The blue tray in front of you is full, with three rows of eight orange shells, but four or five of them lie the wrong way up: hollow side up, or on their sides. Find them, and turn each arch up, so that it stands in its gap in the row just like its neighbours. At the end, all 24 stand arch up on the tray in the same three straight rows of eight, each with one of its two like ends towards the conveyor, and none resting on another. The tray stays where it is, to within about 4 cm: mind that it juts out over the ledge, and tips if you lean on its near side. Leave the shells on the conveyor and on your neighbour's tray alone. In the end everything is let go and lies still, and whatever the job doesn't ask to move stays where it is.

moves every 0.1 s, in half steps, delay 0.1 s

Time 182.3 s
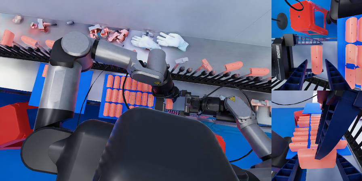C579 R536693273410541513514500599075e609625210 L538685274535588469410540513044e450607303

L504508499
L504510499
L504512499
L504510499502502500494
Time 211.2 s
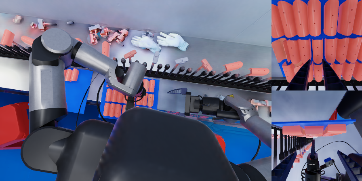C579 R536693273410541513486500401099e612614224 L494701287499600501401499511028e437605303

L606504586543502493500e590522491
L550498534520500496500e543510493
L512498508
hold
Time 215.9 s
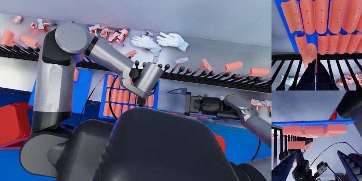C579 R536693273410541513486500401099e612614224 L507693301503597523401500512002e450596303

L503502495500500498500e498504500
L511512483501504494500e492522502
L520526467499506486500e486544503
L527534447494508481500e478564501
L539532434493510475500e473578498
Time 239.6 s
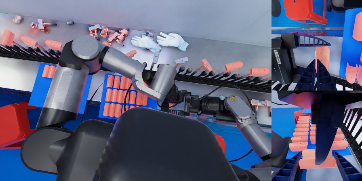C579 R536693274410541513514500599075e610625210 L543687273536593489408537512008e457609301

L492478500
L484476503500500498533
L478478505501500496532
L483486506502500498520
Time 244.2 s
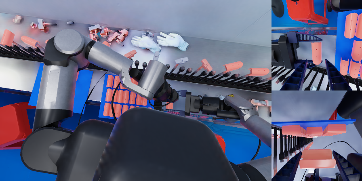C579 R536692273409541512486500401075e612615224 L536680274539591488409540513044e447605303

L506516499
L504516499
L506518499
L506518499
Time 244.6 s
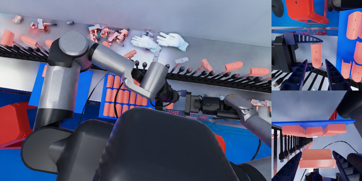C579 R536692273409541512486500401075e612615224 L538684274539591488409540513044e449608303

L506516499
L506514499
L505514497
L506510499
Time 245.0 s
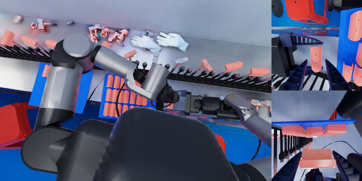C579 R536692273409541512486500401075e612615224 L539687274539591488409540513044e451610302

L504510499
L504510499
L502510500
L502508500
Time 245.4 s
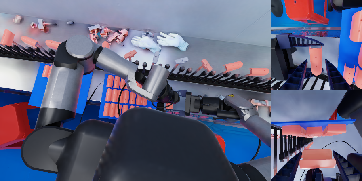C579 R536692273409541512486500401075e612615224 L540689273539591488409540513044e452611302

L502506500500502500493
L504506499500502500493
L502504500500500500484
L500502500500500500488
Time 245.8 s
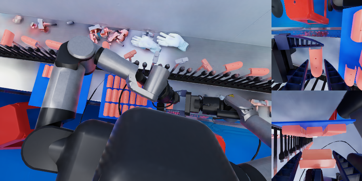C579 R536692273409541512486500401075e612614224 L540690273539591488410540514036e452612302

L500500500500500500493
hold
hold
hold
R500500500500500500525 L500498500500500500506
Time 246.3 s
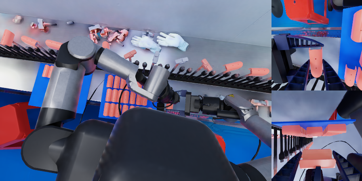C579 R536692273409541512486500401075e612614224 L540690273539591488410540514030e452612302

R500500500500500500525 L500498500
R500500500500500500517 L496496501
L494494501
L495494503
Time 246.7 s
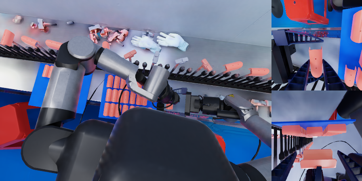C579 R536692273409541512486500401099e612614224 L540690273539591488410540514030e452612302

L497492503
L495492503
L495492505
L495492505
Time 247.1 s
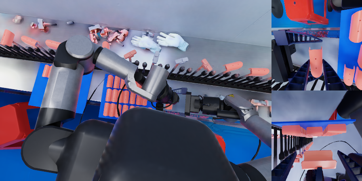C579 R536692273409541512486500401099e612614224 L539689273539591488410541514030e451611302

L495492505
L497494505
L499496504
L498496502
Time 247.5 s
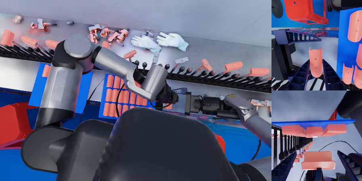C579 R536692273409541512486500401099e612614224 L538688273539591488410540514030e450611302

L498496502
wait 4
L477522505501500516500e514496499
L424564518506498548500e544484495
L382584531511500569500e565476488
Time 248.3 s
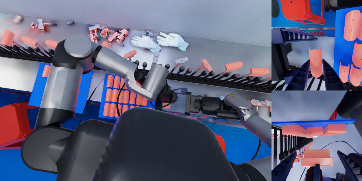C579 R536692273409541512486500401099e612614224 L534691275530595489406531513030e452610302

L396560531511500559500e555480488
L451524519506500527500e527490494
L491506504501502506500
hold
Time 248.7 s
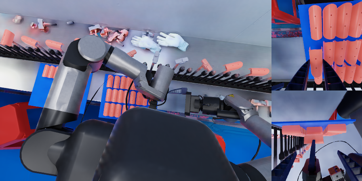C579 R536692273409541512486500401099e612614224 L518701279500600494401500514030e460606300

hold
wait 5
L498504498500498500500
L495510497500496500500
L495516497
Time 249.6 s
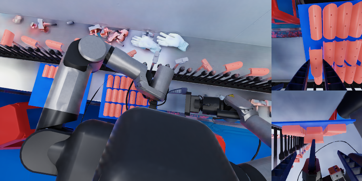C579 R536692273409541512486500401099e612614224 L518701279500600494401500513030e461607300

L495522497
L498524498
L498524500
L500524500
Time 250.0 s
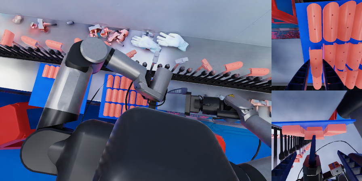C579 R536692273409541512486500401099e612614224 L518705279500600494401500513030e461609300

L500524498
L500516498
L498510500
L500504500500500500514
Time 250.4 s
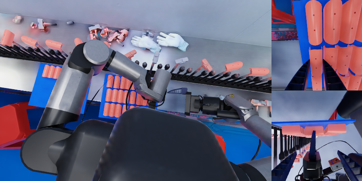C579 R536692273409541512486500401099e612614224 L518709279500600494401500513030e461611299

hold
hold
L500500500500500500492
L500500500500500500491
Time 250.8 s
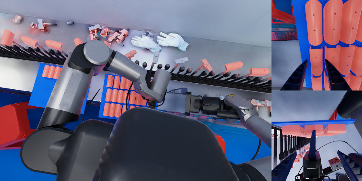C579 R536692273409541512486500401099e612614224 L518709279500600494401500513042e461611299

L500500500500500500494
hold
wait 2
L500488500
L500476500
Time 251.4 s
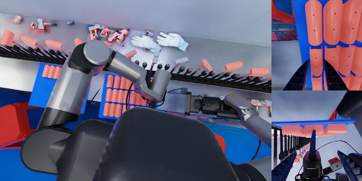C579 R536692273409541512486500401099e612614224 L517709279499600494401500513035e461611299

L500480502
L501480504
L498474502
L500468502
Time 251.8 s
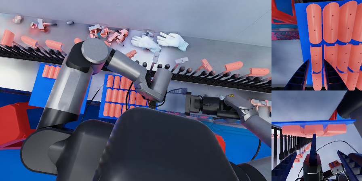C579 R536692273409541512486500401099e612614224 L517705278499600494401500513035e461609300

L500468502
L500468502502500500540
L500468502502500500540
L500480502500500500533
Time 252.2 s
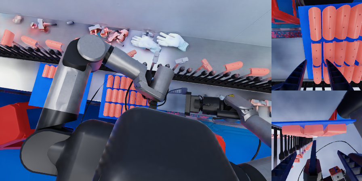C579 R536692273409541512486500401099e612614224 L518699278499600494401500513057e460605301

L500492502500498500513e502484500
L498498502e502486500
L497498505
hold
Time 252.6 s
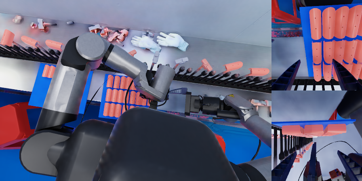C579 R536692273409541512486500401099e612614224 L518698279499600495401500512079e460603301

hold
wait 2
L491492506e493492504
L469470519e467476509
L444440535498498502500e436454516
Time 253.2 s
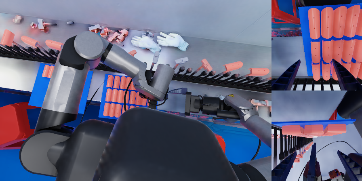C579 R536692273409541512486500401099e612614224 L516696279499600494401500512079e458601301

L423416543497498503500e411436513
L411402542e393426505
L406400530500498498500e386428494
L415410516e394436484
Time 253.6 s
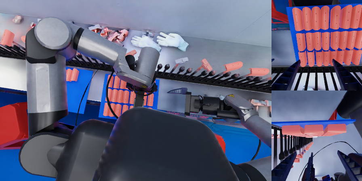C579 R536692273409541512486500401099e612614224 L499680287498600492401499512079e441589303

L432430506500500498500e416452479
L457456501e447470483
L482482502e478488492
L496496501
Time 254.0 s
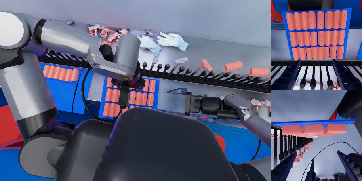C579 R536692273409541512486500401099e612614224 L487668288499600491401500511079e426581300

hold
hold
hold
hold
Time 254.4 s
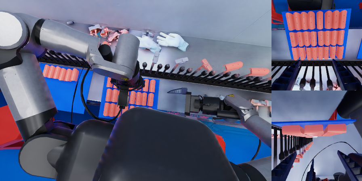C579 R536692273409541512486500401099e612614224 L487668288499600491401500512079e425580300

hold
hold
hold
hold
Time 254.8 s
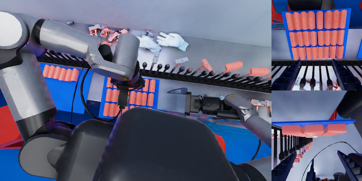C579 R536692273409541512486500401099e612614224 L487667288499600491401500512079e425580300

hold
hold
hold
hold
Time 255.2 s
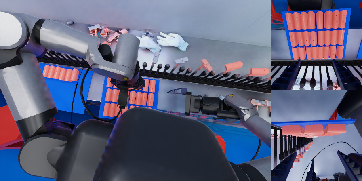C579 R536692273409541512486500401099e612614224 L487667288499600491401500512079e425580300

done
